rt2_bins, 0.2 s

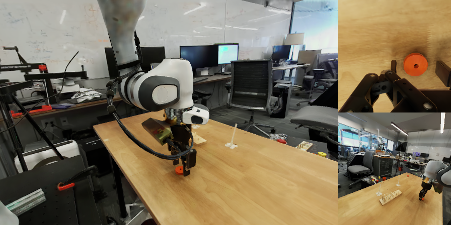R 469 35 15, -1 0 -100, 8 100 0, 60. Camera 202 -355 360, 49 82 -30, 85 -53 -6

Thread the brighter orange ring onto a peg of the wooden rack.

0 128 128 128 128 128 128 193
